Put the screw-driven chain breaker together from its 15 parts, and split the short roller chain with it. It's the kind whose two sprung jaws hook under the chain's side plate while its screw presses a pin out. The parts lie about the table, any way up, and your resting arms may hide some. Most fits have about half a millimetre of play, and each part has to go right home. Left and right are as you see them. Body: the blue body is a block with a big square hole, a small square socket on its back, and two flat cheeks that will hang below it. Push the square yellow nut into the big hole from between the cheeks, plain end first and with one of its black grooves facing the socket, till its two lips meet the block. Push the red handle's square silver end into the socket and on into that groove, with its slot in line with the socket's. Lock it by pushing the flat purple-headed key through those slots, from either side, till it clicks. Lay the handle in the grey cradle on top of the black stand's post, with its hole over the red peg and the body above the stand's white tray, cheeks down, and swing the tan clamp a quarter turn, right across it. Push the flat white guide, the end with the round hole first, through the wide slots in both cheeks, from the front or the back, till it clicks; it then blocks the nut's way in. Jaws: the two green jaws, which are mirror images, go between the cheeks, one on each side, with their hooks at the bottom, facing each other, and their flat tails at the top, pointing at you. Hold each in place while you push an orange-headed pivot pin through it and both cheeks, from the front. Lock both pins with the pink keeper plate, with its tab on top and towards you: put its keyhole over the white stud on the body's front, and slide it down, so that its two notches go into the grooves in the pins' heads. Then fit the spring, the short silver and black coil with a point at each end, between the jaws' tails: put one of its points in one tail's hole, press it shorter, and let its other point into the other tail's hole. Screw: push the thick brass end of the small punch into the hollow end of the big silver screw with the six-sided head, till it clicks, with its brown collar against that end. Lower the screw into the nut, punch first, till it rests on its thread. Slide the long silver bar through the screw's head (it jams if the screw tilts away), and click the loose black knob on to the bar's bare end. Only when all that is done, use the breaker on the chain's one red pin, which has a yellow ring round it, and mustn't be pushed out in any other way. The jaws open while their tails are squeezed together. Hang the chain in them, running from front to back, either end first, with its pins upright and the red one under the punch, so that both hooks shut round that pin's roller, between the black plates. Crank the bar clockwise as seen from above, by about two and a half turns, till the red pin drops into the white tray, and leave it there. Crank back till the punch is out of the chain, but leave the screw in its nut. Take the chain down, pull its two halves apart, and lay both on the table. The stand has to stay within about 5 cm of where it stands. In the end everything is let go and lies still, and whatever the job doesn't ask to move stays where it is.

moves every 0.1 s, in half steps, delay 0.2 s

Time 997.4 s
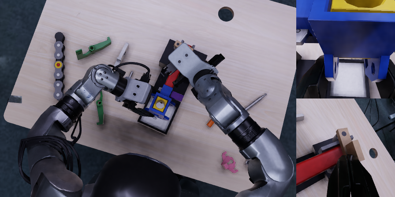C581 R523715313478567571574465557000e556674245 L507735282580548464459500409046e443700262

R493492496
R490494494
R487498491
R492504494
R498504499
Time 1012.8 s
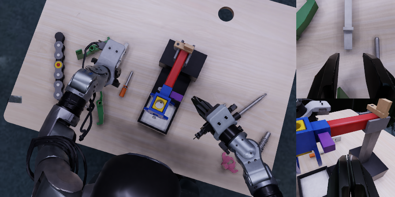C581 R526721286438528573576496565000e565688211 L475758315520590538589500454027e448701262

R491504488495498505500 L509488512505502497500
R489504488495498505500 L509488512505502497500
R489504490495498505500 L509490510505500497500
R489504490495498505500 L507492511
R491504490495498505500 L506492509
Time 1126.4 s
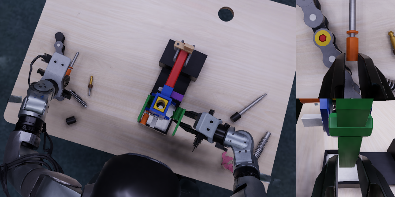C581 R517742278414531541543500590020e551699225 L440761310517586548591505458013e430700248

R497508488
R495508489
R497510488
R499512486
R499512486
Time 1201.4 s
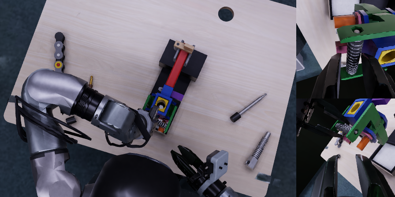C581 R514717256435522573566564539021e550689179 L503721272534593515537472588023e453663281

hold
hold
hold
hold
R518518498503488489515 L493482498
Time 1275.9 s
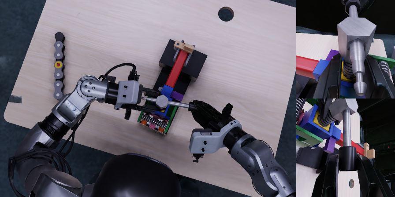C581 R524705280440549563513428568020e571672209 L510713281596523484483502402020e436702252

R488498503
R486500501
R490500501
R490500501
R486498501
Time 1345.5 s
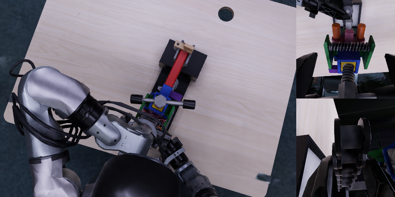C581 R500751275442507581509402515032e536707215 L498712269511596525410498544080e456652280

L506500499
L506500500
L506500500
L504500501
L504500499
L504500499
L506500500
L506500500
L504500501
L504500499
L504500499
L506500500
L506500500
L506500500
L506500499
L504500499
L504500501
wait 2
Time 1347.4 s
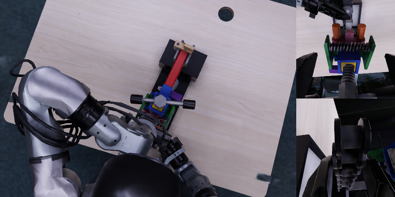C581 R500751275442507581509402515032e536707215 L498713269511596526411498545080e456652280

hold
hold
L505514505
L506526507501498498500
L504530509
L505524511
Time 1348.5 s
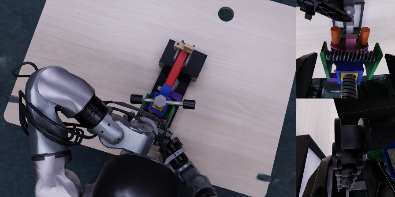C581 R500751275442507581509402515032e536707215 L500719270512596526410499544080e457656281

L503516505
L501512504
L500506502
hold
L500500500500500500470
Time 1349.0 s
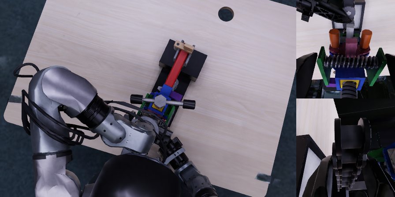C581 R500751275442507581509402515032e536707215 L500722271512596526410499544080e458658281

L500500500500500500470
L500500500500500500482
L500500502502500500494
L500502502502500500495
hold
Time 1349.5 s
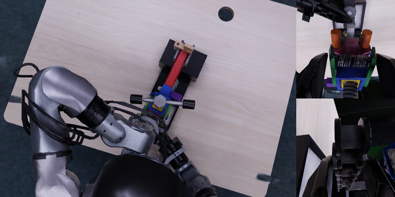C581 R500751275442507581509402515032e536707215 L500722271512596526410499544055e458658281

L500500502500500500506
L499500502
L498502500
L500500502
hold
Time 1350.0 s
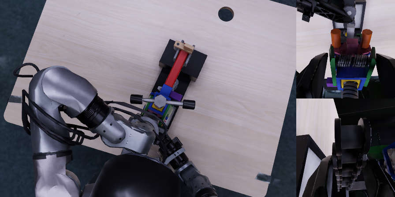C581 R500751275442507581509402515032e536707215 L500722271512596527410499545055e458658281

R500494498506500499490
R498488499511500495490
R498482499515498492490
R495480497516498492490
R495480497517498494490
R497482497517498494490
R495482497517498494490
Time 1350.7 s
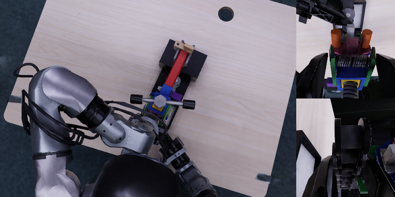C581 R501749275443504582505400508032e537707213 L500722271512596527411499545055e458658281

R495482497516498492490
R497488497511500495490
R495492495506498499490
R497498497
R495498495
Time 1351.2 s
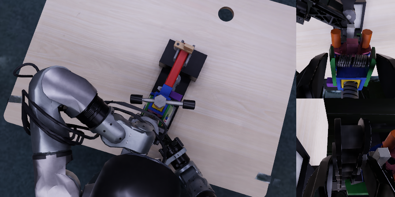C581 R501746275442498582500400498032e537707213 L500722271512596527411499545055e458658281

R495498497
R495498497
R495498497
R495498497
R495498497
R495498497
R495498497
R497498497
R497498497
R497498497
R497500497
R497500497
R497500497
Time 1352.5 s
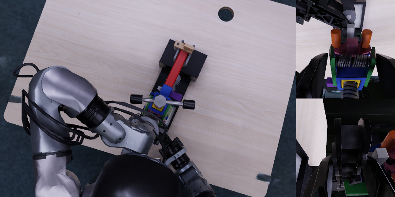C581 R501745275442497581501400497032e537707212 L500722271512596527411499545055e458658281

R497500497
R497500497
R497502497
R497502497
R497502497
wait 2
R497500497
R497500495
R497500497 L498502500500498500526
L499502502500498500526
L500500500500498500515
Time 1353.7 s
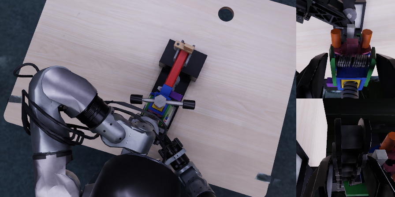C581 R500745274442497581501400497032e537707212 L500722271512596527411499545061e458658281

L500500500
hold
hold
hold
hold
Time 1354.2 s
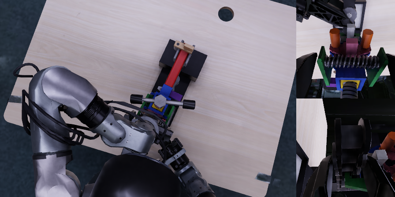C581 R500745274441497581501400497032e537707212 L500722272512596527410499544081e458658281

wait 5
L500498500
R500502500 L500496498
R500504500 L501494498
R500506502 L501494498
R500504502 L502492500
L500490500
L500490500
L500490498
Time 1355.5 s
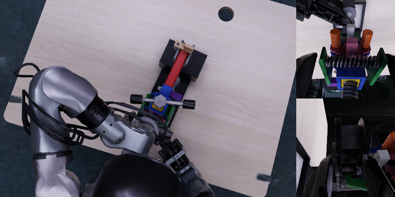C581 R501746274442497581501400497032e537708212 L500721271512596527410499544081e458658281

L500490498
L500490500
L500490500
L500490500
L498490500
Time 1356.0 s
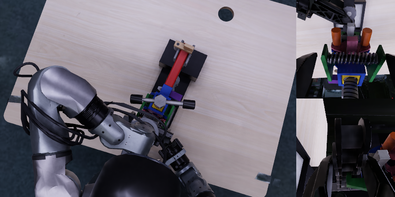C581 R501746274441497581500400497032e537708213 L500720271512596527410499544081e458657281

L498488500
L498488499
L499488496
L499482496
L497478497
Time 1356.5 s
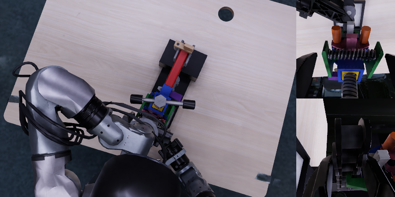C581 R501746274441497581500400497032e537708213 L500718270512596527410499544081e457656281

L487456507
L479436516
L481442513
L485448512496502501460
L485444522496502501460
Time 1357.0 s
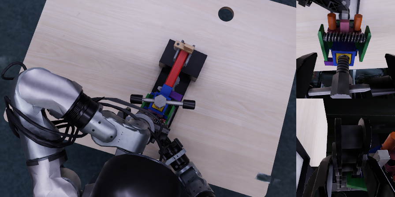C581 R501746274441497581500400497032e537708213 L497709272513595529409499543081e452651279

L491434537494488500460
L499434537490478501460
L507450529487464499464
L510464522487458497481
L515476517486454495500
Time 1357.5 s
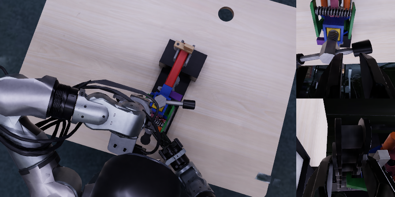C581 R501746274441497581500400497032e537708213 L495697279510596527407499536010e445645275

L517478516486452495500
L523480517486452495500
L525484516489452497500e534476497
L529486515489450497500e538474496
L527492516487450497500
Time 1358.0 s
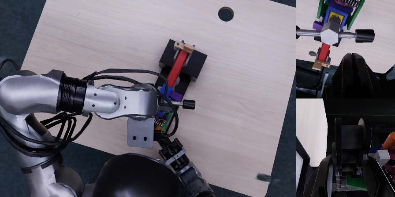C581 R501746274441497581500400497032e537708213 L498693282503598520400502505000e450643275

L531500515484448496500
L535498516486450495500
L538502513488450495500
L541502514488450495500e548494496
L546506511488450495500e554498495
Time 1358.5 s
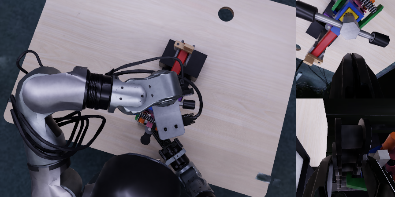C581 R501746274441497581500400497032e537708213 L505693284497599512404501471000e460640275

L549510512488448495500
L550518512488452495500
L546522511490456494500
L540518511494466493500
L525516508496478493500
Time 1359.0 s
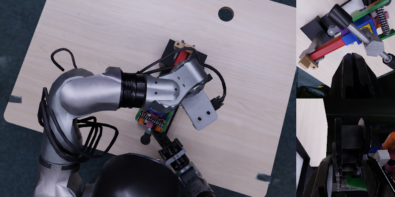C581 R501746274441497581500400497032e537708213 L515697285495600502418497442000e472642275

L515516509499488494500
L508516506501494496500
L507514504
L503506505
L503504503
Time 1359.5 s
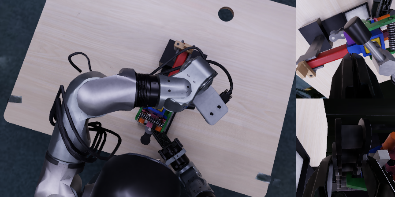C581 R501746274441497581500400497032e537708213 L518703286496600499426497433000e477647275

L503504503
L503508505
L503508503
L505508503e503496497
L503504505e503494497
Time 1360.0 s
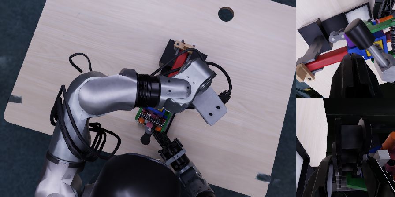C581 R501746274441497581500400497032e537708213 L518705286496600500426497433000e478648276

L503498503
L505494505
L505492505
L506492507
L506492507
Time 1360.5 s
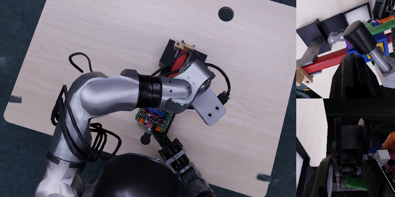C581 R501746274441497581500400497032e537708213 L518707285496600500426496433000e478648275

L506492507
L505492505
L505492505
L505494503
L503494503
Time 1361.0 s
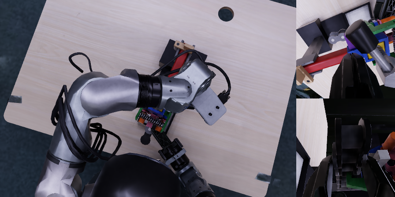C581 R501746274441497581500400497032e537708213 L518707286496600500426497433000e478648275

L503494503
L503494503
L503494503
L503494503
L503494503
L503494503
L502496501
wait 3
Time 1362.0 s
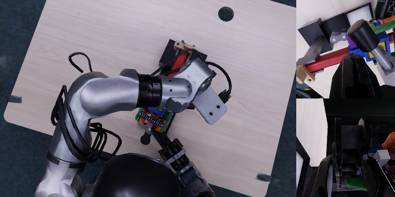C581 R501746274441497581500400497032e537708213 L519706286497600500426498432000e478647275

L506500474500498498500
L511500446
L499502422
L482504414
L478504439
L462504454
L446504458
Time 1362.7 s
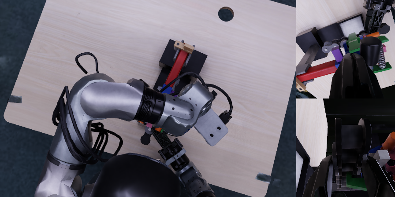C581 R501746274441497581500400497032e537708213 L518706274498600500427499432000e479646274

L451504463
L444506473496502501500e463514518
L434506486
L444504489
L445504504
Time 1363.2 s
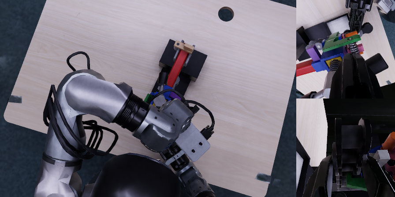C581 R501746274441497581500400497032e537708213 L508707268499600500428499431000e472646277

L439506520
L450506521
L460508529500508502500
L466506544500506502500
L468504545
